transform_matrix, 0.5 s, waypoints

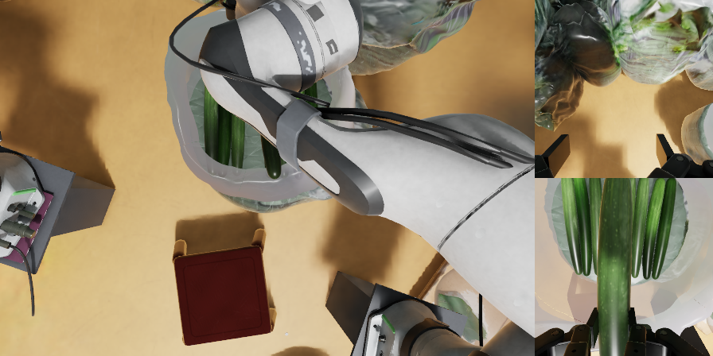R 335 1 703, -27 -15 -95, 39 -92 4, 32. L 350 536 888, 46 2 -89, 2 -100 -2, 88. Camera 169 -14 1431, 5 -4 -100, 35 -94 6
right matrix: 0.881 0.392 -0.265 0.335 0.363 -0.919 -0.153 0.001 -0.304 0.039 -0.952 0.703; gripper: 0.032
left matrix: 0.888 0.015 0.459 0.350 0.005 -1.000 0.024 0.536 0.459 -0.019 -0.888 0.888; gripper: 0.088

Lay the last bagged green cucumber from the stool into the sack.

right matrix: 0.926 0.354 -0.132 0.357 0.350 -0.935 -0.052 0.026 -0.142 0.002 -0.990 0.519; gripper: 0.000
